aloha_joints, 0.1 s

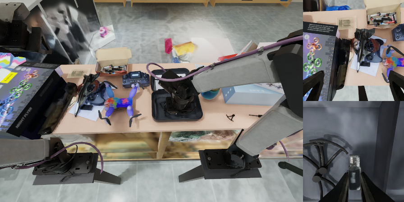R joints 44 96 47 -33 8 42, 222 -128 17, 19 0 -98, 2 -100 1, 16. L joints 12 74 91 -78 5 12, 277 353 311, 49 1 -87, -2 -100 -2, 90. Camera -87 -1 558, 56 -2 -83, -3 -100 1
[0.205, 1.284, 1.588, -1.366, 0.094, 0.207, 1.00, 0.770, 1.674, 0.817, -0.575, 0.137, 0.734, 0.18]

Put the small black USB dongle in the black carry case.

[0.205, 1.284, 1.588, -1.366, 0.094, 0.207, 1.00, 0.770, 1.673, 0.817, -0.576, 0.137, 0.734, 0.12]
